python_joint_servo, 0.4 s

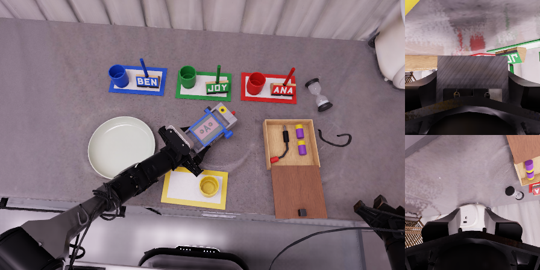R joints -34 49 -45 9 43 -10, 226 -426 192, 67 -35 -65, 48 87 2, 37. L joints -32 107 -56 30 -20 -19, 401 -2 64, 65 -61 -46, 71 70 9, 70. Camera 152 -26 762, 35 1 -94, 5 -100 1
right.servo_j([-0.600, 0.857, -0.793, 0.165, 0.751, -0.169])
right.gripper.move(0.037)
left.servo_j([-0.563, 1.868, -0.973, 0.528, -0.355, -0.327])
left.gripper.move(0.070)

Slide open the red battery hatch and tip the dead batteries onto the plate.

right.servo_j([-0.563, 0.929, -0.902, 0.416, 0.898, -0.124])
right.gripper.move(0.038)
left.servo_j([-0.548, 1.839, -1.009, 0.540, -0.486, -0.036])
left.gripper.move(0.029)
